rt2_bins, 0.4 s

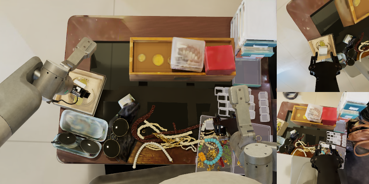R 289 -210 171, 58 0 -82, -1 -100 0, 34. L 449 191 94, 16 -13 -98, -64 -77 0, 55. Camera 133 51 1272, 23 -3 -97, -14 -99 0

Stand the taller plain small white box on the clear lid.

0 128 128 128 128 128 128 131 92 131 165 128 128 128 51
